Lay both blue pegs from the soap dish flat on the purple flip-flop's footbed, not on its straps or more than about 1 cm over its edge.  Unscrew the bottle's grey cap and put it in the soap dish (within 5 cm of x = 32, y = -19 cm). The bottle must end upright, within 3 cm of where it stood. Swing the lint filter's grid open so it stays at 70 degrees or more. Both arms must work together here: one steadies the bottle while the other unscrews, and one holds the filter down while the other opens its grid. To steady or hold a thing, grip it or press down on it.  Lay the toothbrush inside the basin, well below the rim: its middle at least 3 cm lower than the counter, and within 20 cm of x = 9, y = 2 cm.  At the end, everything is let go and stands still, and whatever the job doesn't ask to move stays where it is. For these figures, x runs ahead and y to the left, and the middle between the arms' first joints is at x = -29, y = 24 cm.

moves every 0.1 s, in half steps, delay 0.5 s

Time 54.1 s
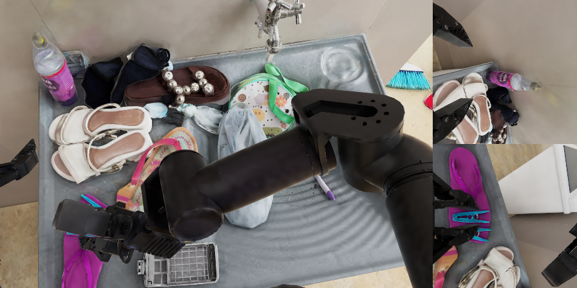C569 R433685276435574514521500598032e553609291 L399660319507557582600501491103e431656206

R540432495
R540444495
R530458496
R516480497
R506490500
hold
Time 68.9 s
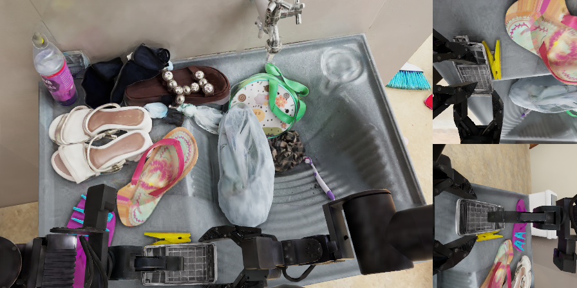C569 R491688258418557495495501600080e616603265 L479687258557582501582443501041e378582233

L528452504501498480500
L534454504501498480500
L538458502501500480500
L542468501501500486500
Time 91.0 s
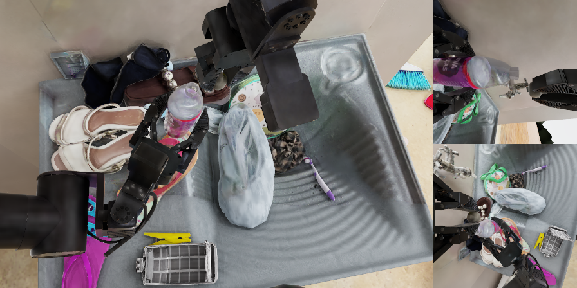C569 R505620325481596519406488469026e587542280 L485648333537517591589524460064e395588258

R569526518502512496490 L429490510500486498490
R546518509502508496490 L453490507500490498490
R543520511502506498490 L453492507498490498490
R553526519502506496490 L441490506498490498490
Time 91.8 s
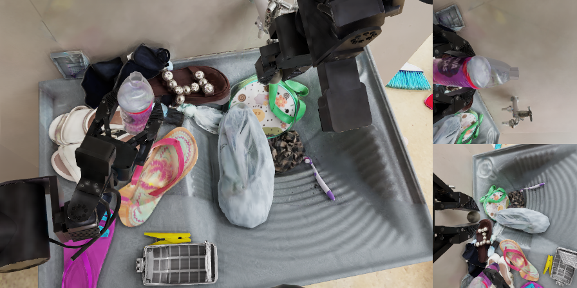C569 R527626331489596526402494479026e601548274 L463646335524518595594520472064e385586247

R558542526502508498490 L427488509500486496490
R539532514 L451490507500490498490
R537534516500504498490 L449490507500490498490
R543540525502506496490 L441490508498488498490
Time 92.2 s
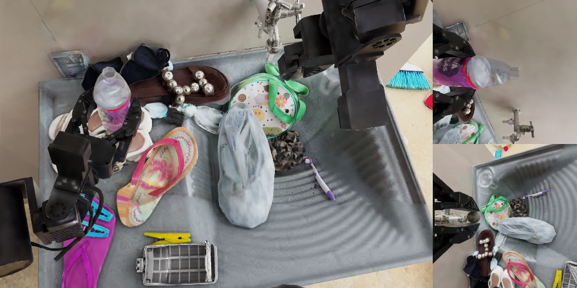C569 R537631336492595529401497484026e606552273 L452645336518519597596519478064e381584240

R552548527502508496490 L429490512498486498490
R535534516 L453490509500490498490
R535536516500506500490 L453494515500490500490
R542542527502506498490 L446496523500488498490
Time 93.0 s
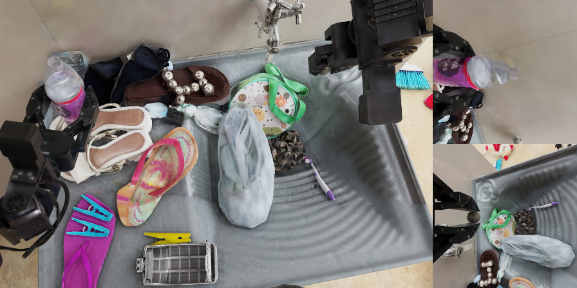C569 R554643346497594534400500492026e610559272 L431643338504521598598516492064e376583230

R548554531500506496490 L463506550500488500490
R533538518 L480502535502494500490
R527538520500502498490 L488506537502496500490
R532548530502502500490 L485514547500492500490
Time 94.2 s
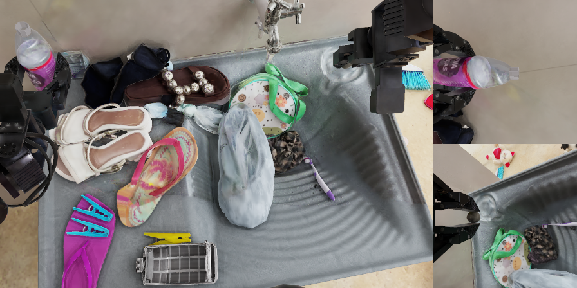C569 R574665365502592539400503499026e606567278 L412648359487521597598515510064e382586242

R524556532 L500538506
R521546521 L502530506
R515540515 L504524506
R511536511 L502520504
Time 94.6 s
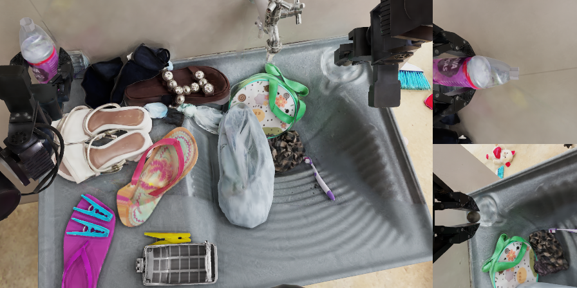C569 R578674372502592540400503500026e601571283 L411652365484521597598515513064e386589247

R510532507 L502520502
R510528505 L502516504
R508522504 L502510504
R506520502 L502508504
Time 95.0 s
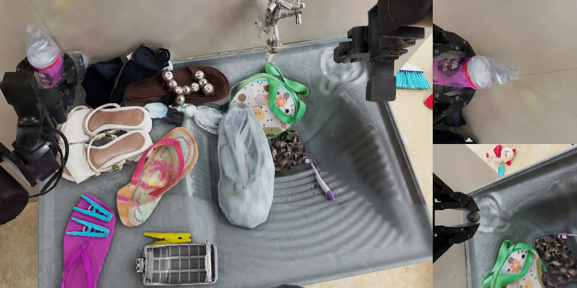C569 R581682378503592539400503500026e594576288 L410659366484521596598515513064e388593249

R504514500 L502502504
R504516496 L502504504
R502518496 L502506504
R502520496 L502510502
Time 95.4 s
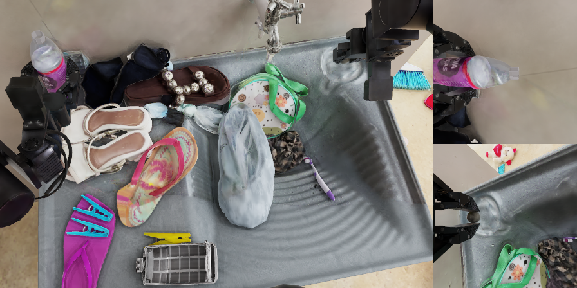C569 R583686381503592539400503500026e590580290 L410663366484521596598515513064e389596250

R502516496 L502506502
R502512496
R502506496
R500506496
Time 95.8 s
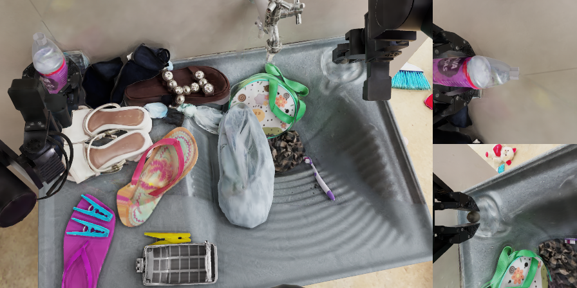C569 R583688381503592539400503501026e588582291 L410664366484521596598515513064e390597250

R500504496
R500504496
R500504496
R500504498
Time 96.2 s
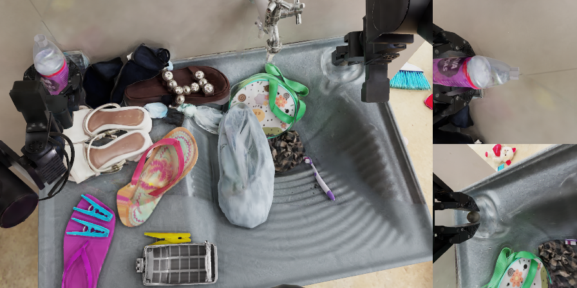C569 R583690381503592539400503500026e587583291 L410665366484521597598515513064e390598251

hold
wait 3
R500500500500500500518 L502502500500500500524
R500500500500500500518 L502502500500500500524
R500500500500500500516 L500502500500500500521
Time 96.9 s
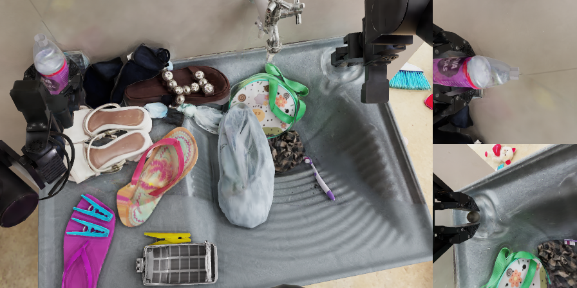C569 R583690381503592539400504500026e587583291 L410665366484521597598515513064e391598251

R500500500500500500507 L498498500500500500510
hold
hold
hold
hold
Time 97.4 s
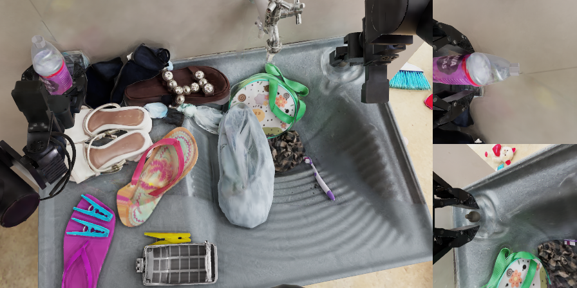C569 R583690381503592539400504500042e587583291 L411666366484521597598514513086e391598251

R500480494 L501488478
R499462490 L507478456
R499444488 L508470442
R495440486 L508466440
R495456490 L503474458
R495458488 L500480470
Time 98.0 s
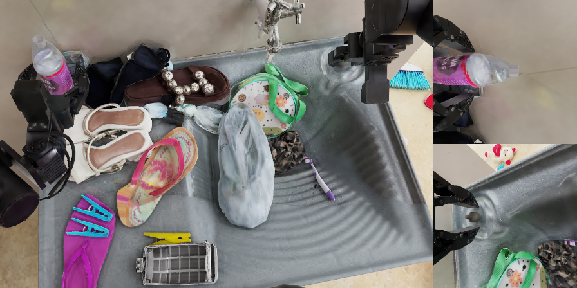C569 R583690380504592538400504500043e589582291 L411664365484521597598515513087e389597249

R497460480 L502484474
R497456484 L504488476
R495464488 L501490482
R496474494 L501492488
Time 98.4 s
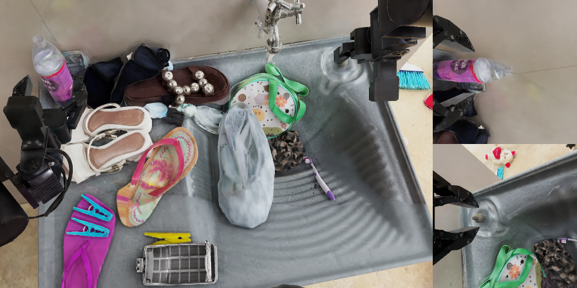C569 R583680377504592538400504500043e595576288 L413659354485521597598514513087e385592244

R496480494 L498496494
R496482494
R496482494
R498482494
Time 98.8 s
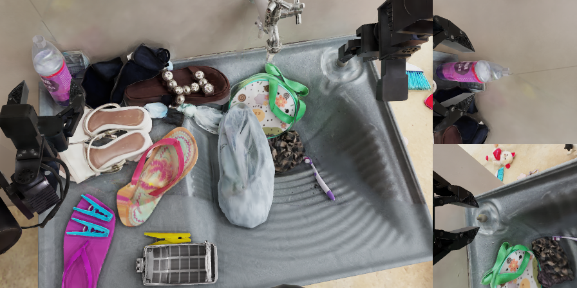C569 R584674373504592538400504500043e599571284 L414657349485521597598514513087e382590241

R498482494
R496484496
R496486496
R498490498
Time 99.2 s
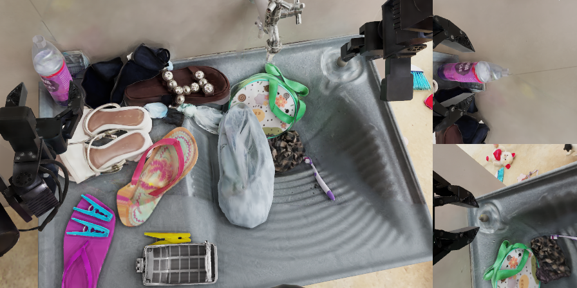C569 R584671372504592538400504500043e602569282 L414656349484521597598514513087e382590240

R498494500
R498496502
R498496502
R498496502
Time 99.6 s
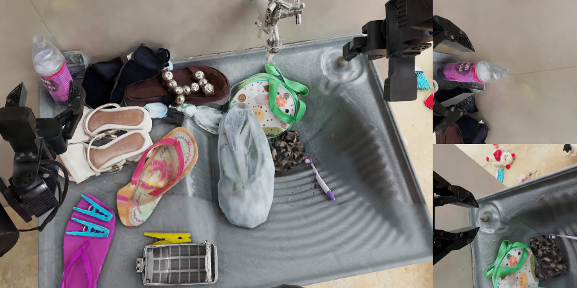C569 R584669370504592538400504500043e603568281 L413656349484521597598514513087e382590240

R498496502
R498496502
hold
hold
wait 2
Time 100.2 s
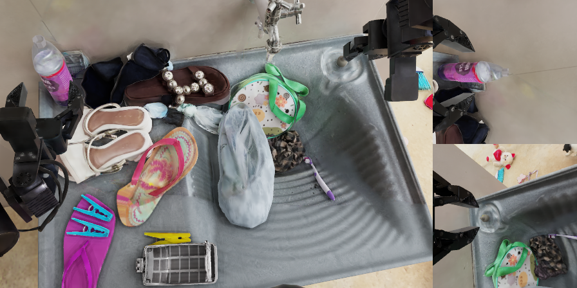C569 R583668370504592538400504500043e603568281 L413656349484521597598514513087e382590240

hold
hold
hold
hold
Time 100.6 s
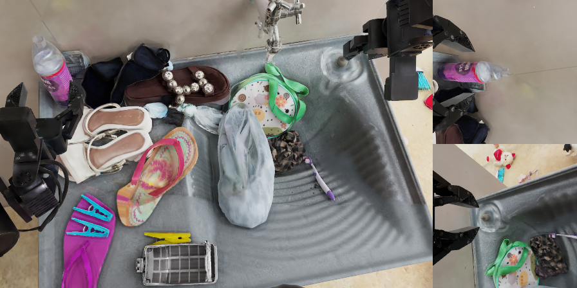C569 R583668370503592539400504500043e603568281 L413656349484521597598514513087e382590240

hold
hold
hold
hold
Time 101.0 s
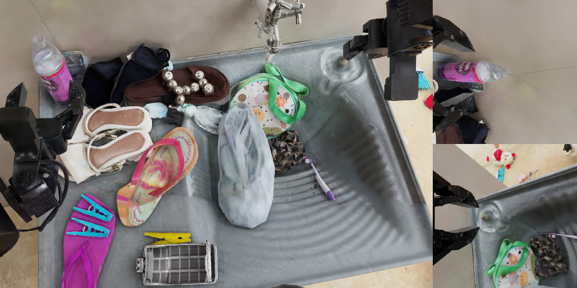C569 R583668370503592539400504500043e603568281 L413656349484521597598514513087e382590240

hold
hold
hold
hold
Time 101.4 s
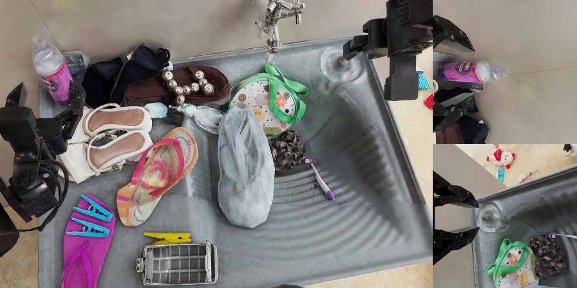C569 R583668370503592539400504500043e603568281 L413656349484521597598514513087e382590240

done
